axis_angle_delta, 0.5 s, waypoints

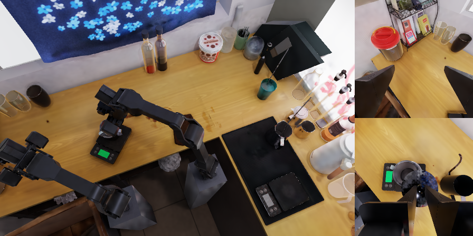R 318 104 206, 29 32 -90, 75 -66 0, 11. L 248 461 292, 55 56 -62, 71 -70 -1, 86. Camera -195 17 1143, 40 -15 -90, -36 -93 0

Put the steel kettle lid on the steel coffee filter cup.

right position: -0.1 4.6 -1.2; rotation: 0.27 0.22 0.94 0.5; gripper: 0.5
left position: 0.0 0.0 0.0
